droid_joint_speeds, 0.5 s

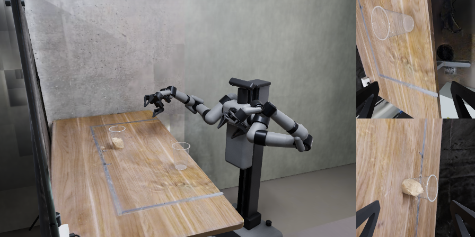R joints 41 81 92 -125 33 2 -62, 475 -330 195, 78 37 -50, 56 -6 82, 89. L joints 42 88 113 -131 45 3 -88, 381 223 217, 51 -38 -77, -68 36 -63, 89. Torso joints 489. Base. Camera 1457 1269 827, -56 -75 -34, -80 60 0

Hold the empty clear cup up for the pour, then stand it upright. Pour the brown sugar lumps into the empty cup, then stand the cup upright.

[0.01, 0.14, -0.45, 0.17, 0.37, 0.20, 0.51, 0.01, 0.17, 0.10, -0.26, -0.02, 0.35, 0.30, 0.48, 0.01, 0.000, 0.000, 0.000, 0.000]
